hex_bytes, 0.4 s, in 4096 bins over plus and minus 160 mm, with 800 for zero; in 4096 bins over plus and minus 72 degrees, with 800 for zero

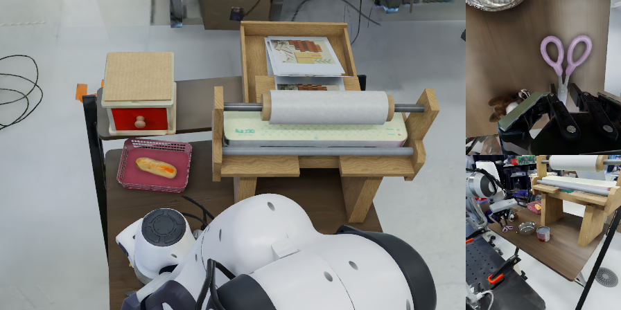R -102 1080 346, -11 99 3, -2 3 -100, 30. Camera 1093, 5 84 54, 100 -6 0

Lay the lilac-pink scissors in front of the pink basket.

7F57F78068057F9800B2E
